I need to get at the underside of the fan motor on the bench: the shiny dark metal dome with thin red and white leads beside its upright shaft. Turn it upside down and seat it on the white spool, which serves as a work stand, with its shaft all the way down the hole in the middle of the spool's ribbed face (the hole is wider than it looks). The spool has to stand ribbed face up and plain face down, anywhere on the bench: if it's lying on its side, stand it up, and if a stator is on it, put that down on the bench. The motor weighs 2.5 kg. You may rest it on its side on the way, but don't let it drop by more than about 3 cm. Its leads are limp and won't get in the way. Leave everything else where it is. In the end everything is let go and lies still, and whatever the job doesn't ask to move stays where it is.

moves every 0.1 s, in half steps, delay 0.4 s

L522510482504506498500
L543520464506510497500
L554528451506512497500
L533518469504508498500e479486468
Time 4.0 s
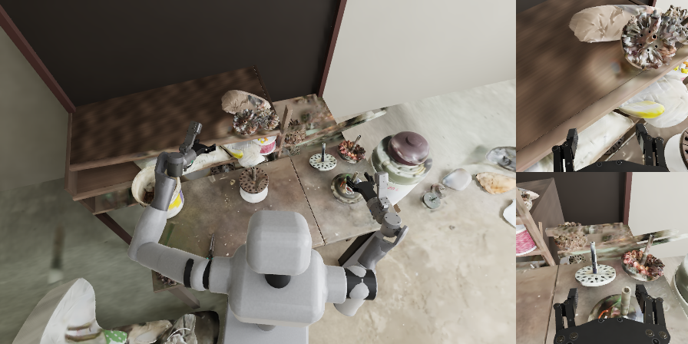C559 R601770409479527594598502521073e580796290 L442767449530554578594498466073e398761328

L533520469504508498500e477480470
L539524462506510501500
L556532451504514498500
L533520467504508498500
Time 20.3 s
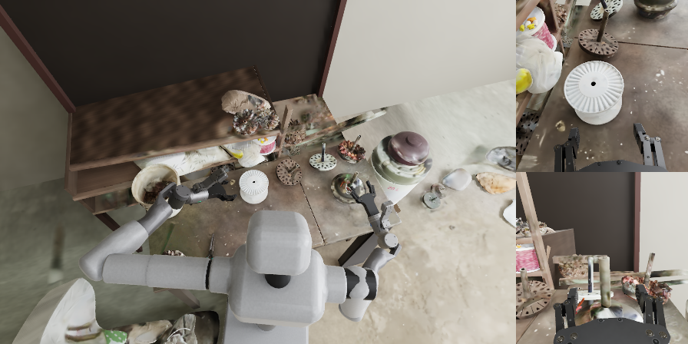C559 R611792410467479592594500534072e585795287 L470784401566560545554504416068e384723306

L486494499496498500500
L490496499
L496494502
L498496502
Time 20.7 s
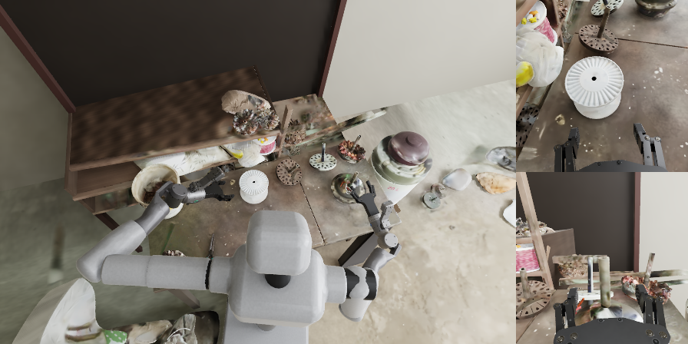C559 R611792411467479592594500534072e585795287 L468784400566561543554501416068e384721305

L500496502
hold
hold
hold
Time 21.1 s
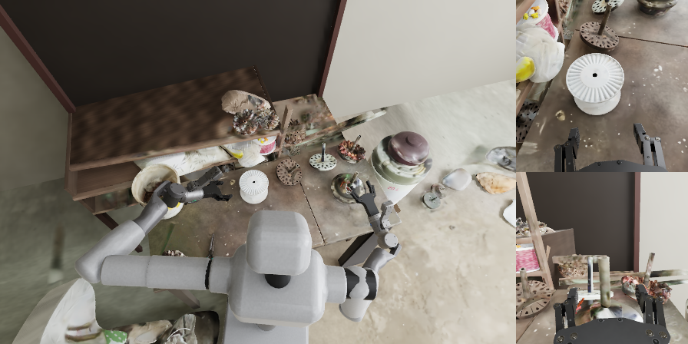C559 R611792411467479592594500534072e585795287 L466783399566562543555499417068e384720304

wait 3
R493498517500500500487
R487494531500500500487
R486492527500500500492
R488494525500500500485
R488498525500500500486
R488496525500500500492
R492498517
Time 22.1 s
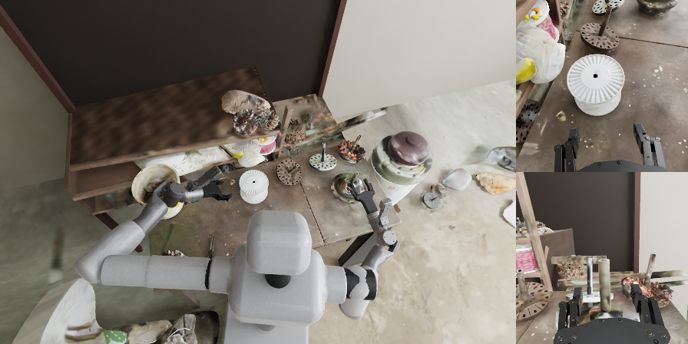C559 R610792414468479592594500533061e585795289 L466783400566562543555499417068e384720304

R493498513500498500487
R493500513500500500487
R493498515500500500492
R491498515
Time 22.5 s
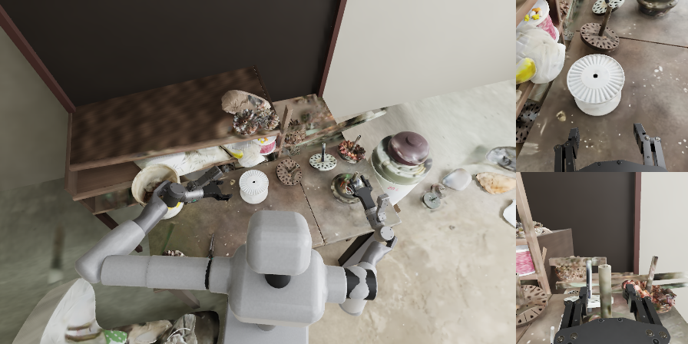C559 R609791418468479592594500533047e585795291 L466783400566562543555499417068e384720304

R492500517
R493500513
R497498506500500500465
R498498502500500500465
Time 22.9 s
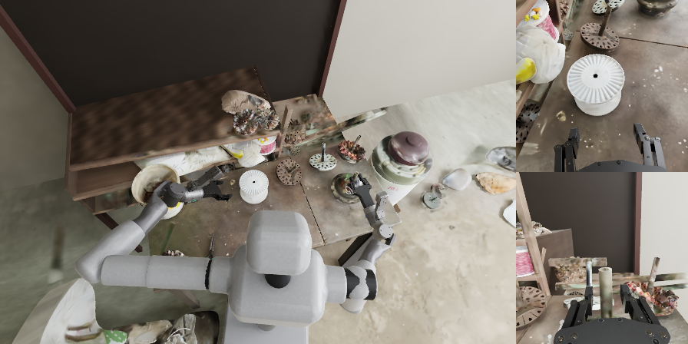C559 R608791420468479592594500533035e585795293 L466783400566562543555499417068e384720304

R496498502502500500479
R498498502502500502486
R498498502500500502486
R498498502500500500486
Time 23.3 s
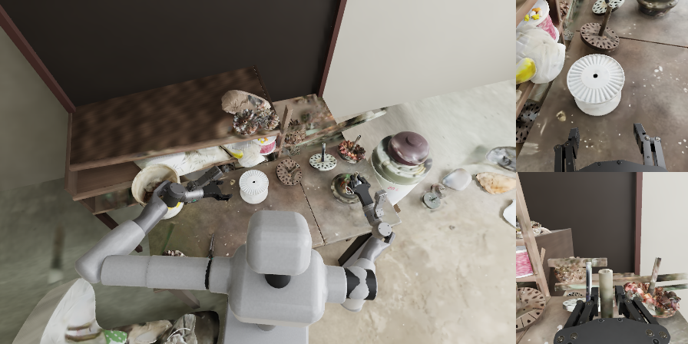C559 R607791422468480592594500533018e585795295 L466783400566562543555499417068e384720304

hold
hold
hold
hold
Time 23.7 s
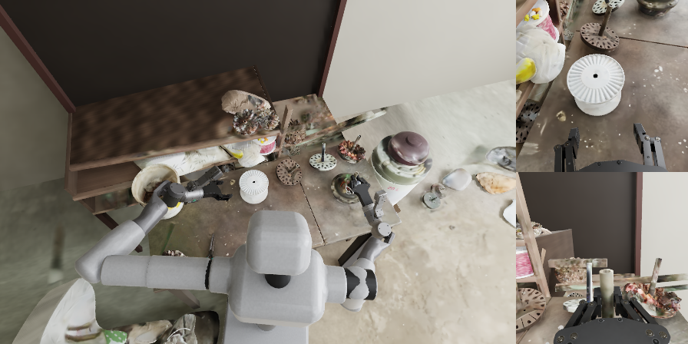C559 R607791422468479592594500533015e585795295 L466783400566562543555499417068e384720304

R498490502
R498482502
R498470500
R498460500
R498454500
R498448500508498499490
R500448500510500499490
R502450502510500499490
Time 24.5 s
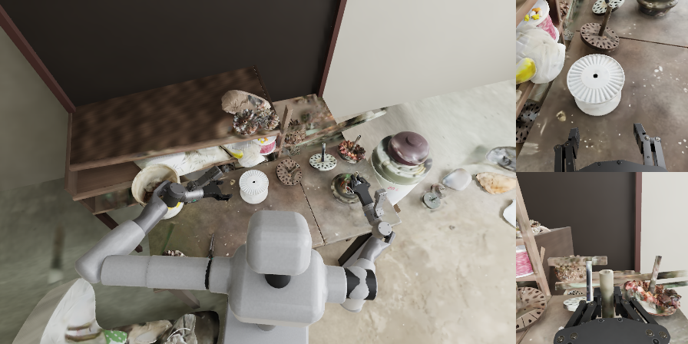C559 R607791422468482593594502533015e585795294 L466783400566562543555499417068e384720304

R502452502512500497490
R502454502512500497490
R504454502512500499490
R504454502512500499490
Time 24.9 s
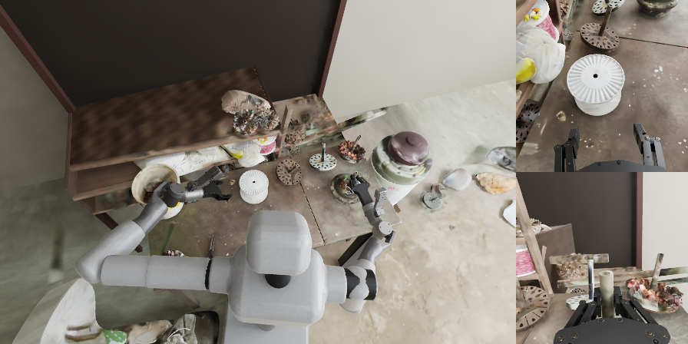C559 R606791422468484593594503533015e585795293 L466783400566562543555499417068e384720304

R502460502510500499490
R502468502508500497490
R504470502508500497490
R504476500
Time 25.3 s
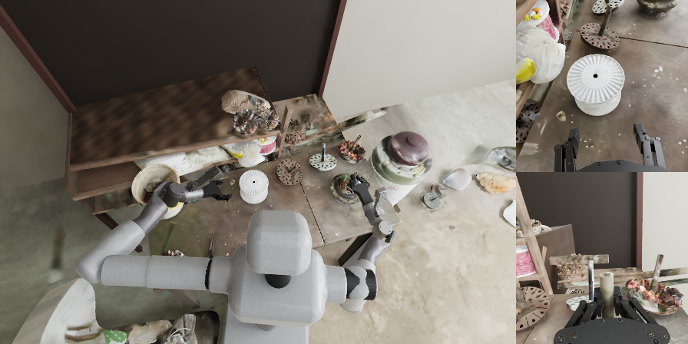C559 R606790422467484593594503533014e585795293 L466783400566562543555499417068e384720304

R502482500
R500488500
R500490500
R500492500
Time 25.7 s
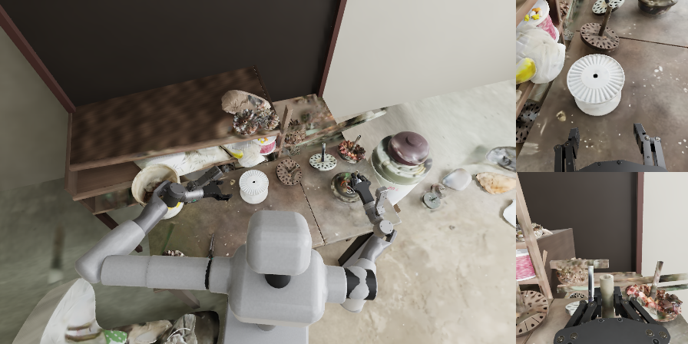C559 R606787422467482593594501534014e585795294 L466783400566562543555499417068e384720304

R500492500
R500492500
R500492502
R500494502
hold
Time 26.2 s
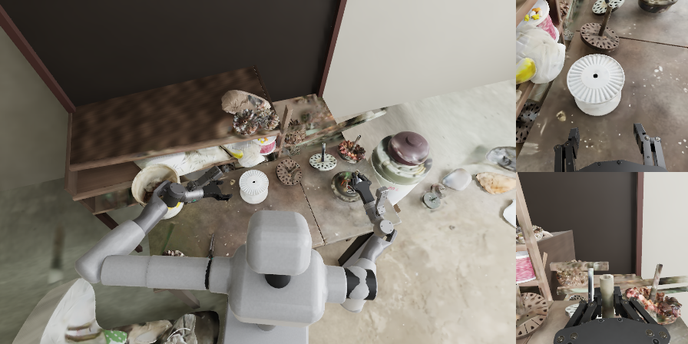C559 R606786422467481592594501534014e585795294 L466783400566562543555499417068e384720304

hold
hold
R491500495500498500490
R483502492498496500490
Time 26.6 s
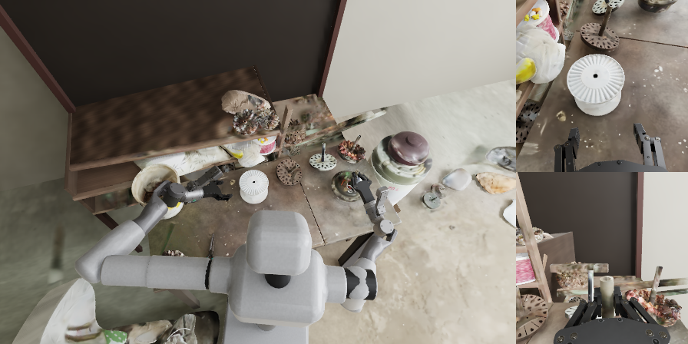C559 R606785422467480592594500534014e585795294 L466783400566562543555499417068e384720304

R460502480498488500490
R500500500500500500490
R500500500500500500490
R519504510
R529502513
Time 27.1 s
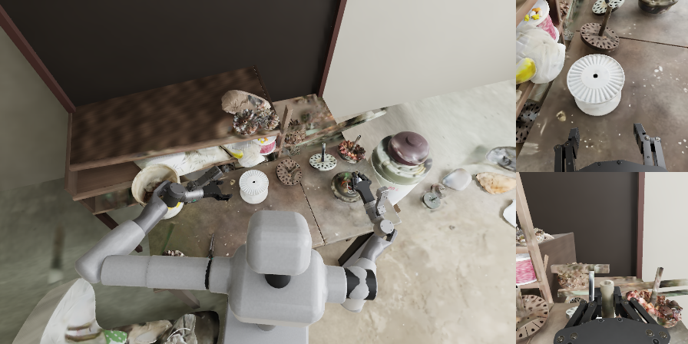C559 R605785422466480592594500535014e585795294 L466783400566562543555499417068e384720304

R532504515
R532504515
R540506522
R530510515e516494519
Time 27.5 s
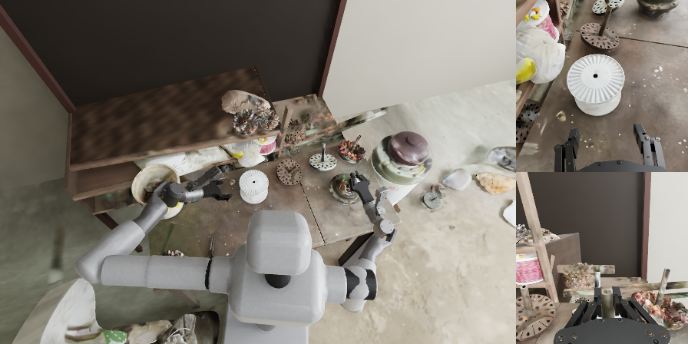C559 R604784421464480591593500537014e586795294 L466783400566562543555499417068e384720304

R510516503
R502518500
R502518500
R500516500
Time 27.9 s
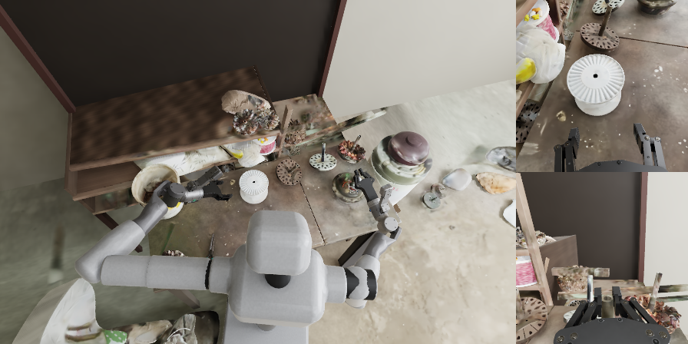C559 R609782424464478591593499537014e589794297 L466783400566562543555499417068e384720304

R500514500
R500514500
R500514500496500500540
R500512500496500500540
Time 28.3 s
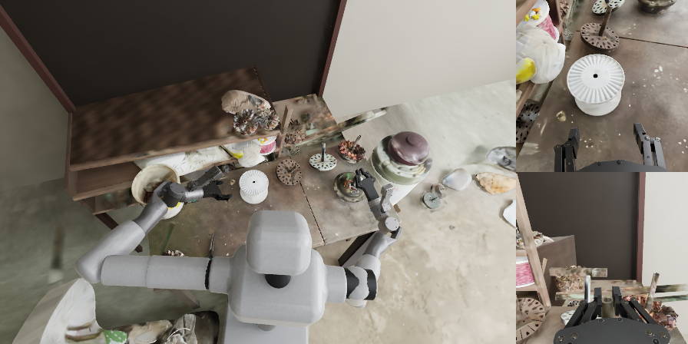C559 R610782424464478591593499536014e589794297 L466783400566562543555499417069e384720304

R498516500496500500540
R498516498496500500531
R498514500496500500518
R498510500498500500508
R498506500
R498504500
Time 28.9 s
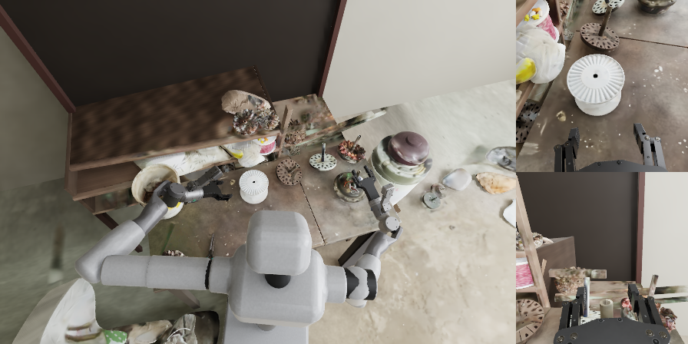C559 R610782424465478591593499536059e589794298 L466783400566562543555499417069e384720304

hold
hold
hold
hold
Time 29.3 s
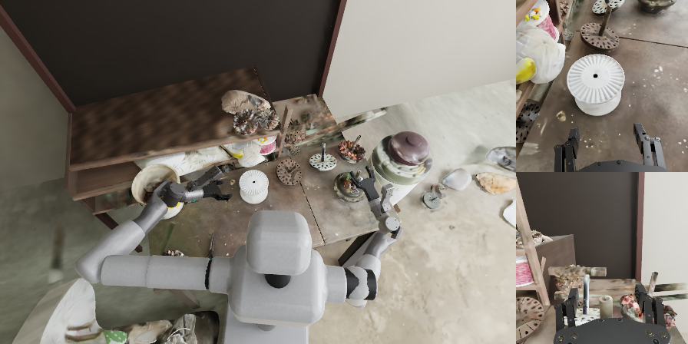C559 R610783424465479591593499536071e590794297 L466783400566562543555499417069e384720304

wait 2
R498524498488492495500
R498548498477486490500
R502554500473484486500
R500554500473482486500
R502526502485490491500
R504522502489494495500
R500530502489494495500
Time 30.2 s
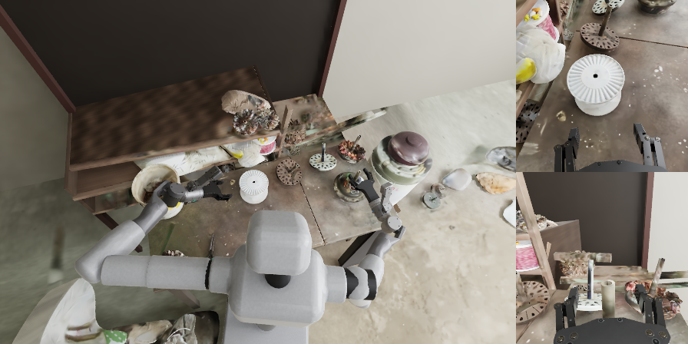C559 R609790424458490590591500542071e593792297 L466783400566562543555499417069e384720304

R504522502491496495500
R502516502496496496500e522488500
R502516502e522488498
R502518502498498498500
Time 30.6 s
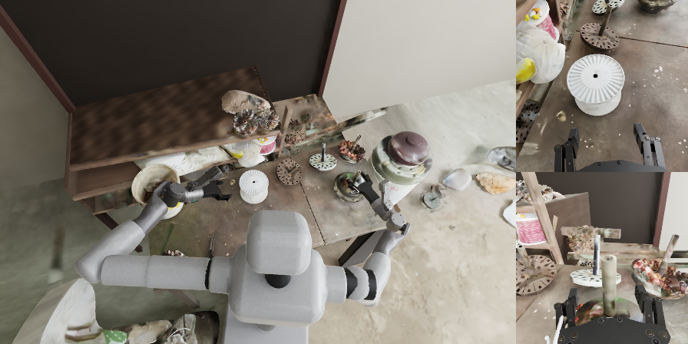C559 R609798424451504587587500549071e599790298 L466783400566562543555499417069e384720304

R502508500
R504502502
R504506502498500498500
R502508502
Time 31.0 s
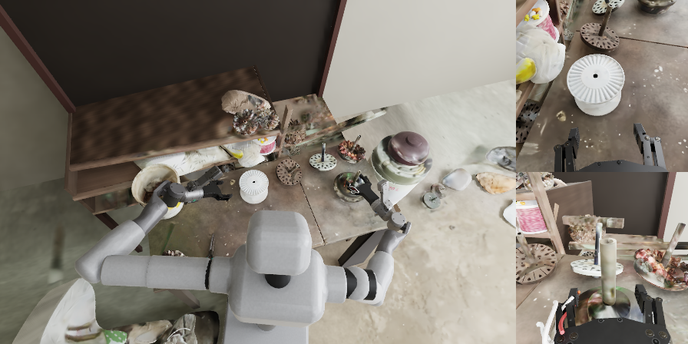C559 R609803424449508586586500551071e602788299 L466783400566562543555499417069e384720304

R502508502498498498500
R504508502e516490501
R504502502500498498460e514492499
R502502500500500498460
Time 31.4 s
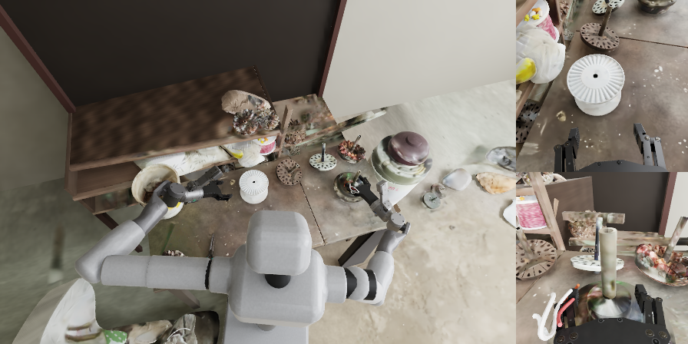C559 R609805423449509585586501551071e603788299 L466783400566562543555499417069e384720304

R502502500498500500460
R502502500498500500460
R502502500498500500460
hold
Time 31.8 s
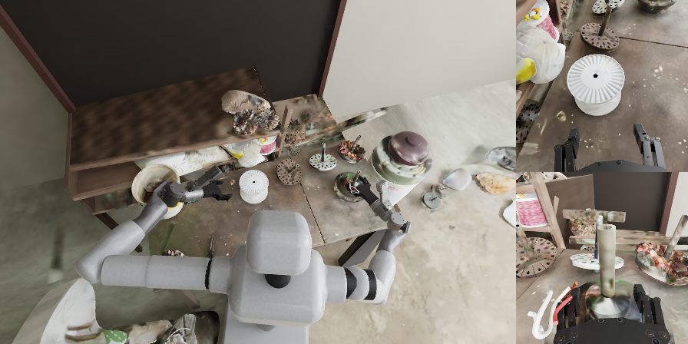C559 R609806424448510585585500552067e604787299 L466783400566562543555499417069e384720304

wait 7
R498504496
R495504492
R486504483500496500490
R478506474498494500460
R471510469496492500460
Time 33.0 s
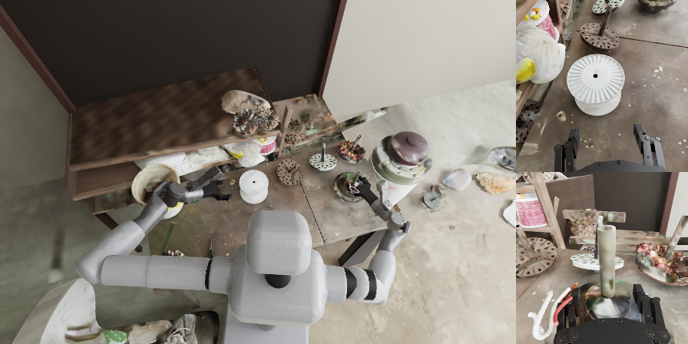C559 R609805424448510585585500552066e604787299 L466783400566562543555499417069e384720304

R471514471496492500460
R476516478496494500460
R478516480496494500460e510496479
R478518480496494500460e512494479
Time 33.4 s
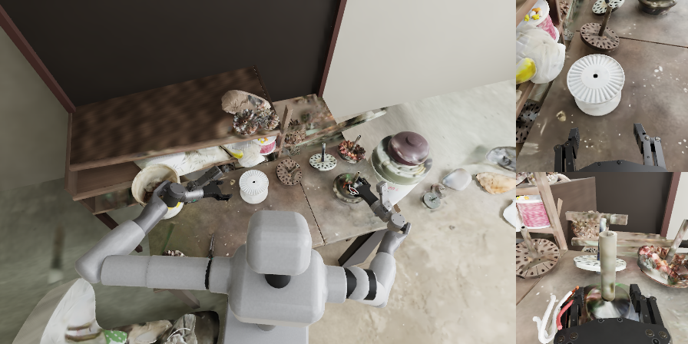C559 R607804422447509584585499553057e604787297 L466783400566562543555499417069e384720304

R478520478494494499460
R478520480494494501460
R480520484494494501460
R480520484494494501490
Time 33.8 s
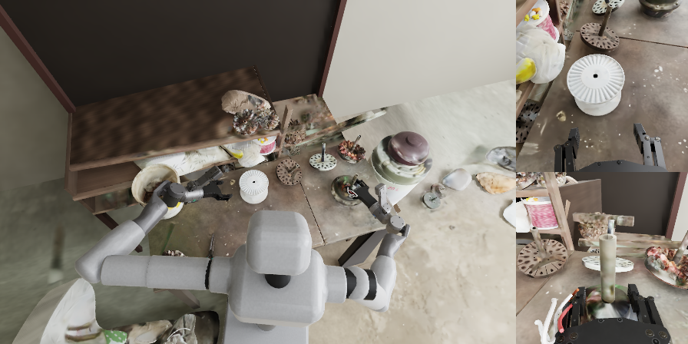C559 R605803419446508583584499555053e605787293 L466783400566562543555499417069e384720304

R478522480494494501490
R482522482494494501490
R487522487494496501490e505496491
R487522489494496501490
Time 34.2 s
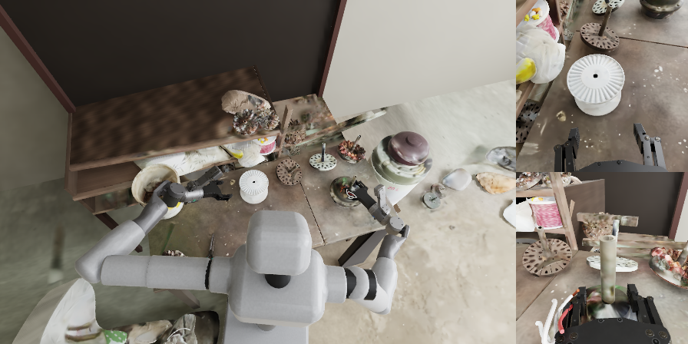C559 R603803417445508583583499556052e605787291 L466783400566562543555499417069e384720304

R487522489494496499490
R489522489494496499490
R489522489494496499490
R489522489494496499490
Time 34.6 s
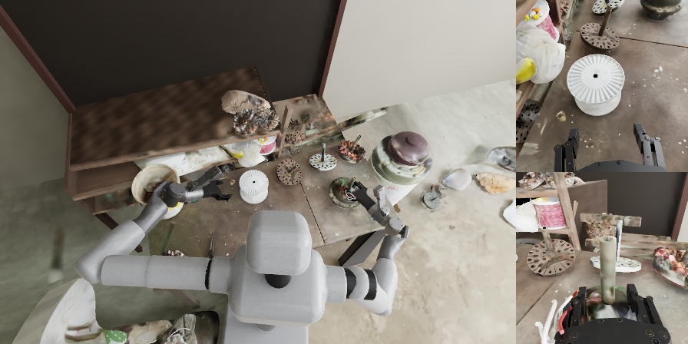C559 R602803416444508582582499557051e606786290 L466783400566562543555499417069e384720304

R489522491494496499490
R482522484494496499490
R476522476494494501490
R460522461494490501490
R449522448494486501490
R500500500500500500500
R500500500500500500518
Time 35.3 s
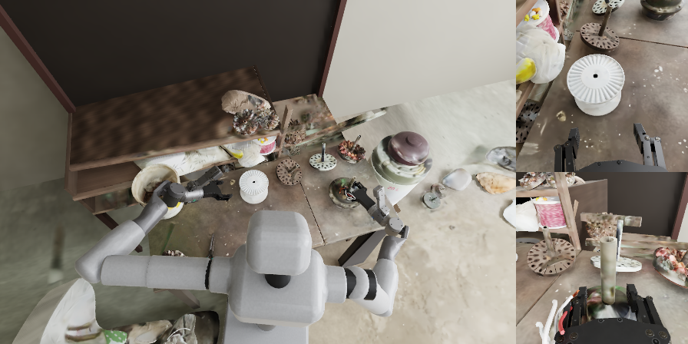C559 R602803415443508582582498557050e606786290 L466783400566562543555499417069e384720304

R498500496500498500532
R502500502500500500522
R504498504500500500505
R502496502
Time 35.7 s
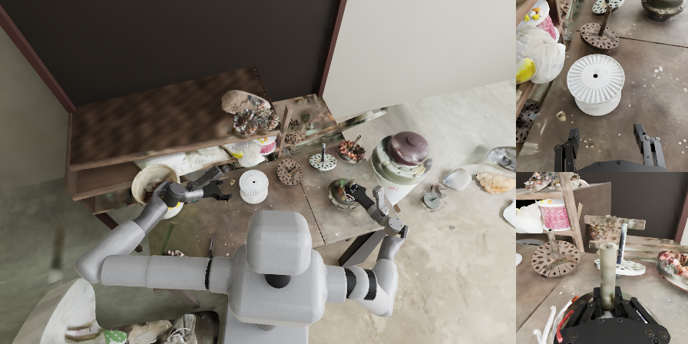C559 R600801415442507581581498558020e606786289 L466783400566562543555499417069e384720304

R502496502
R502496502
R502496502
hold
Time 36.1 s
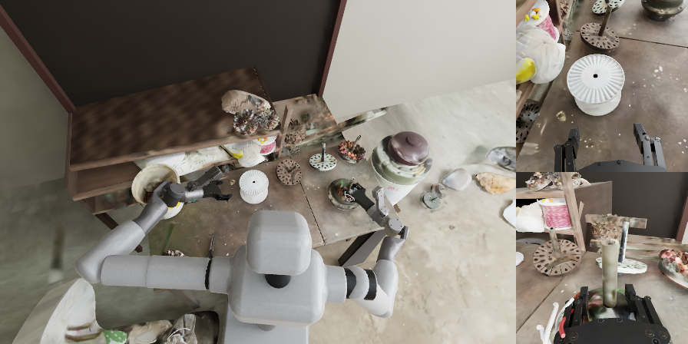C559 R600802415442507581581498558047e606786289 L466783400566562543555499417069e384720304

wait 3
R504492502498498500489
R508484503494494501489
R506486503496496500460
R504494502500500500462
R500500500500500500476
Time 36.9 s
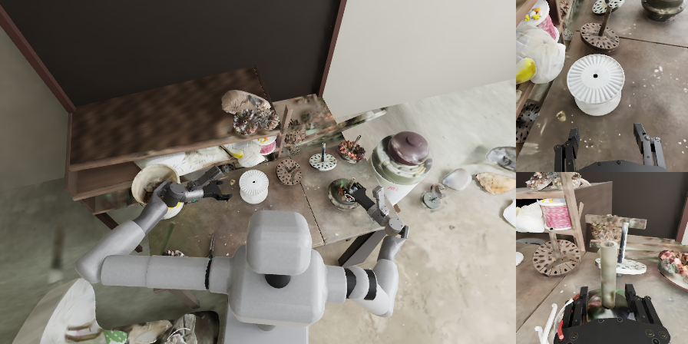C559 R600802415441507581581498559045e606786289 L466783400566562543555499417069e384720304

R504500504500502500486
R504500502500502500485
R504500502500502500485
R504500502
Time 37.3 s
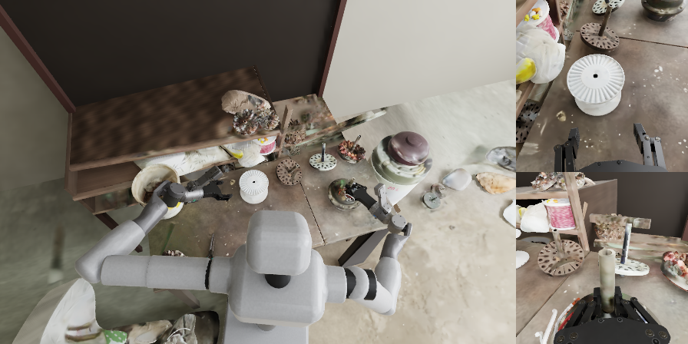C559 R600800415439509579579500562015e608785290 L466783400566562543555499417069e384720304

R504500502
R504500502
R504500502
R504500502
R504498502
R504498502
R506500501
R502500500
R498500496
R489500485
R478500474
R465500465
R456500462
R454500460
R454500460
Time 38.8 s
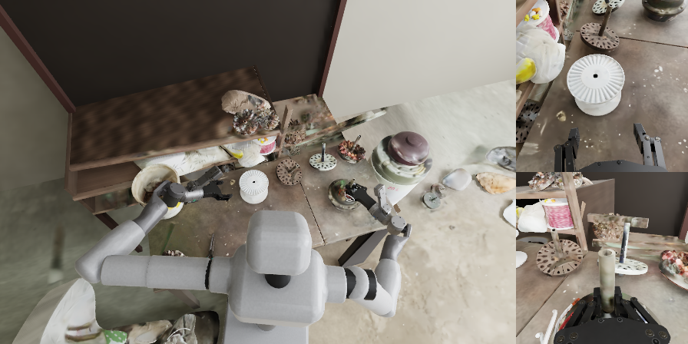C559 R600800414441510580580499560015e608785288 L466783400566562543555499417069e384720304

R456500460
R456500460
R469500473
R474502476
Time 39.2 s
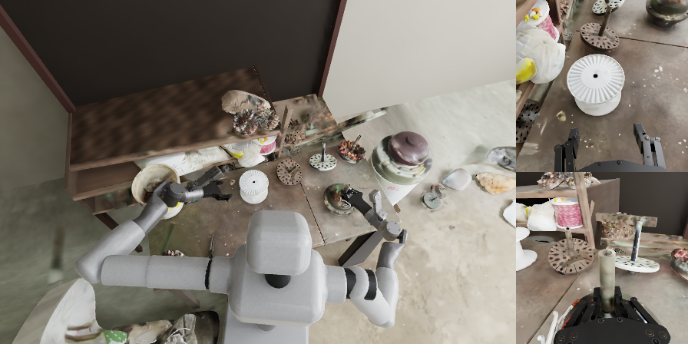C559 R594800407441510580580499560015e605786280 L466783400566562543555499417069e384720304

R472500474
R469500473
R478502482
R483500486
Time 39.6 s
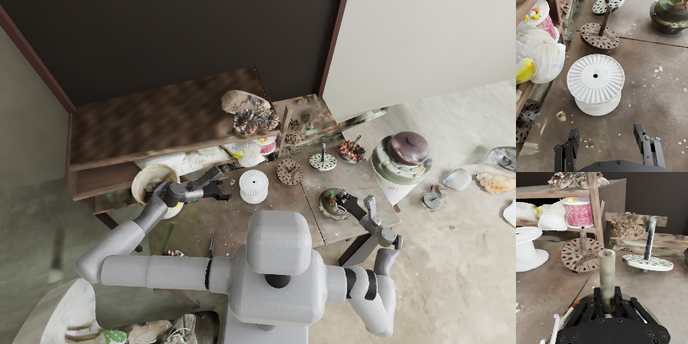C559 R588800401441509580580500560015e602786273 L466783400566562543555499417069e384720304

R482500484
R480500484
R481502486
R483502486
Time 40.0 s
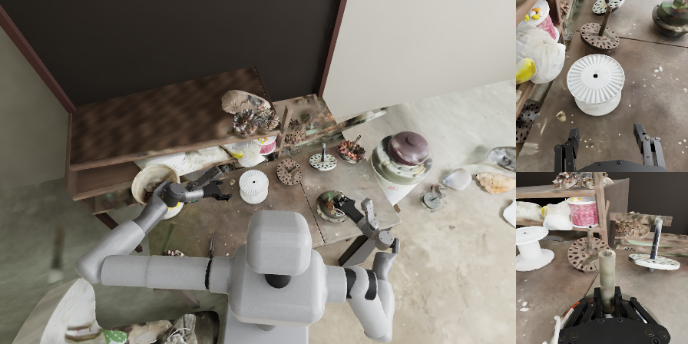C559 R584800398441509580580500560014e600786269 L466783400566562543555499417069e384720304

R483502486
R483502486
R485502489
R489502491
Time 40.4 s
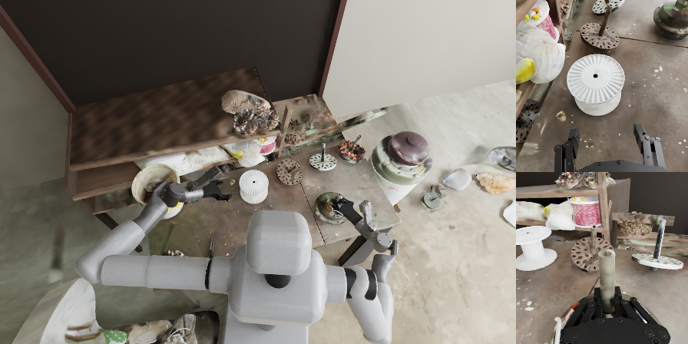C559 R582799396441509580580499560014e599785267 L466783400566562543555499417069e384720304

R491502493
R491502495
R491502495
R491502495
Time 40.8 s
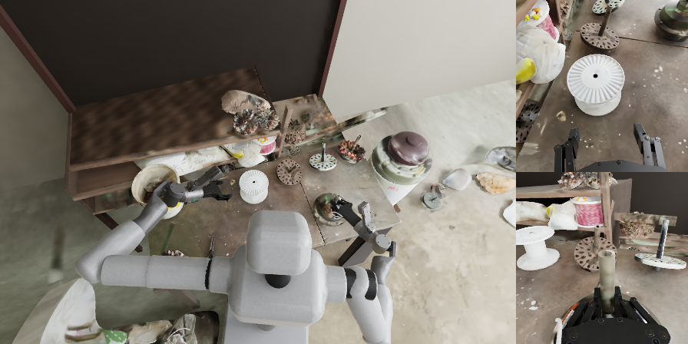C559 R581799395441509580580499560014e598785266 L466783400566562543555499417069e384720304

R491502495
R491502495
R498500500500498502521
R504498504500498502521
R502480502509494509516
R504464502520492516500
R504468502522492520500
R504474502522494520500
R502478502522494520500
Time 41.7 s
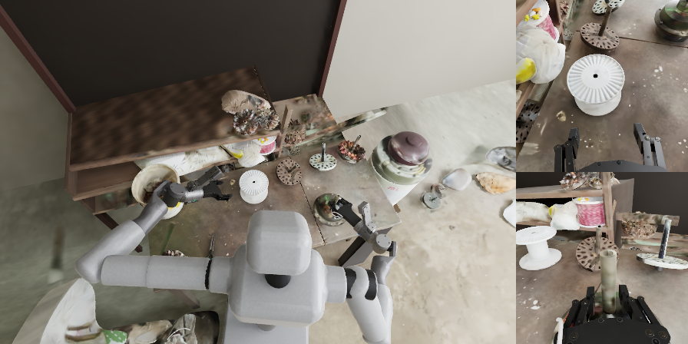C559 R580799394439507579579500561032e598786267 L466783400566562543555499417069e384720304

R502482502522492520500
R502484502522492520500e513502537
R502484502522492520500e521498536
R500496500511494509466
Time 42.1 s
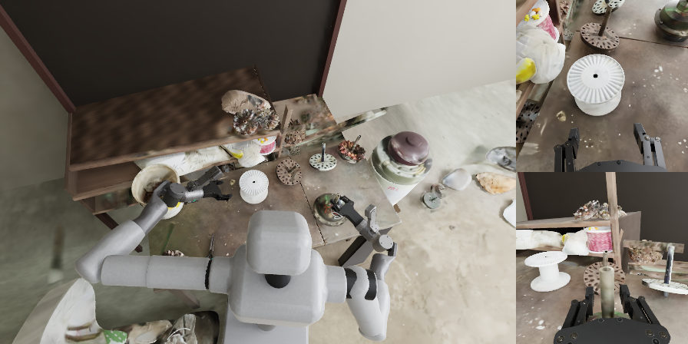C559 R581792394434487574575500566033e597788272 L466783400566562543555499417069e384720304

R500500504502498502466
R500498500500500500480
R502498500500500500486
R502500502500502500486
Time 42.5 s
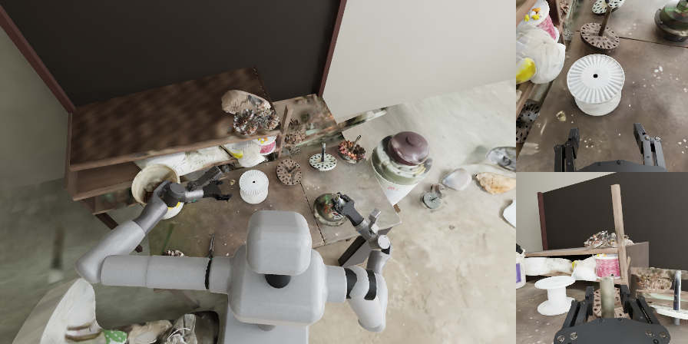C559 R581789394433467567571500571027e598789278 L466783400566562543555499417069e384720304

R502500502500502500486
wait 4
R496498500500500498490
R492496501500500496490
R480494500501500486490
R468490497502500480490e536476479
R453488494502498474490e542470472
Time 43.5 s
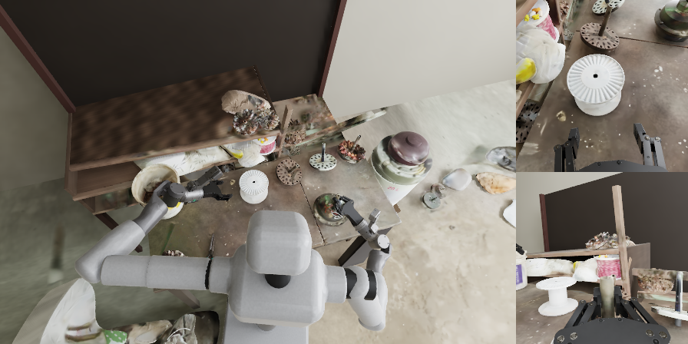C559 R581789394433466566570500571015e598789279 L466783400566562543555499417069e384720304

R437488490501494468490
R431490490503494464490
R431494490503496464490
R431498490503496464490
